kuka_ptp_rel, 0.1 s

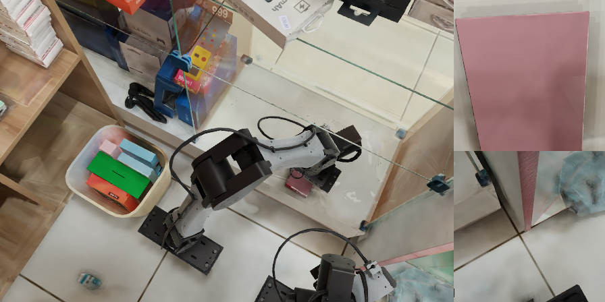R joints 22 21 45 -89 27 42, 92 -215 172, 53 -27 -81, -45 -89 1, 98. L joints -33 111 74 -47 -4 -29, 319 -22 30, 13 1 -99, -6 -100 -2, 97. Camera -73 -11 1065, 30 18 -94, 51 -86 0

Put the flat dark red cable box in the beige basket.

L: PTP_REL {A1 -0.02, A2 0.30, A3 -0.21, A4 0.59, A5 -0.15, A6 -0.21}
L: GRIP(97.8)
